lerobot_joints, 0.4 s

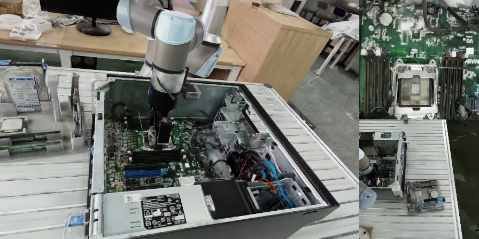R joints 54 -98 145 -141 -88 55, 350 -71 50, 9 -1 -100, 100 -1 9, 87. Camera 763 -214 491, -70 34 -63, 25 94 23
{"j1.pos": 54.5, "j2.pos": -98.0, "j3.pos": 144.6, "j4.pos": -141.5, "j5.pos": -87.8, "j6.pos": 55.5, "grip.pos": 100}

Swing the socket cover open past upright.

{"j1.pos": 53.8, "j2.pos": -101.7, "j3.pos": 143.3, "j4.pos": -137.0, "j5.pos": -87.6, "j6.pos": 54.8, "grip.pos": 100}
